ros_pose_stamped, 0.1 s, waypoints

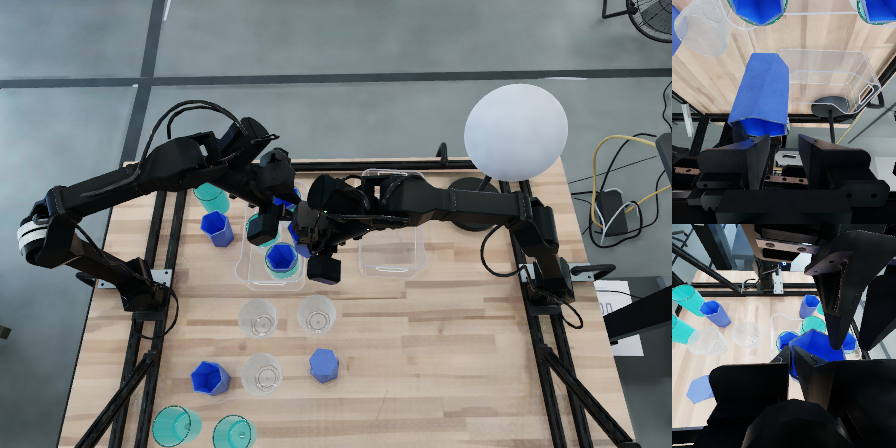R 43 85 260, 6 67 -74, 100 -4 4, 3. L 101 94 277, -8 -70 -71, 100 -7 -4, 28. Camera -285 20 1018, 43 0 -90, -1 -100 -1
right_pose: {position: {x: 0.0428, y: 0.0846, z: 0.2603}, orientation: {x: -0.669, y: -0.651, z: -0.272, w: 0.235}}
right_gripper: {position: 0.0032}
left_pose: {position: {x: 0.1010, y: 0.0945, z: 0.2775}, orientation: {x: 0.671, y: 0.635, z: -0.292, w: 0.245}}
left_gripper: {position: 0.0279}

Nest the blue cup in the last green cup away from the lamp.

right_pose: {position: {x: 0.0425, y: 0.0846, z: 0.2603}, orientation: {x: -0.669, y: -0.650, z: -0.273, w: 0.236}}
right_gripper: {position: 0.0000}
left_pose: {position: {x: 0.1003, y: 0.0853, z: 0.2713}, orientation: {x: 0.671, y: 0.640, z: -0.286, w: 0.242}}
left_gripper: {position: 0.0280}
